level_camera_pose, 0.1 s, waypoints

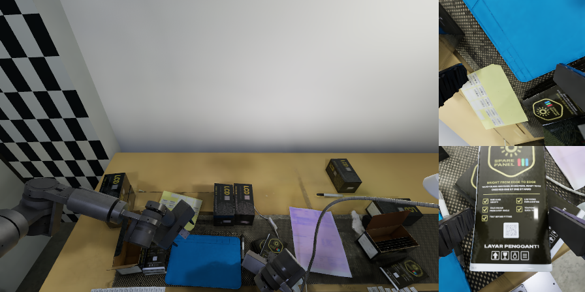R 205 893 314, 27 84 48, 86 2 -51, 84. L -139 842 410, 16 97 20, -60 26 -76, 96. Base. Camera 953, 1 66 75, 100 -1 0
R551723329527584548586502449084 L465710353516597520440526424096 B500500500

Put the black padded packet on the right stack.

R551724328526584547586502449067 L465710353516596521440526424096 B499501500
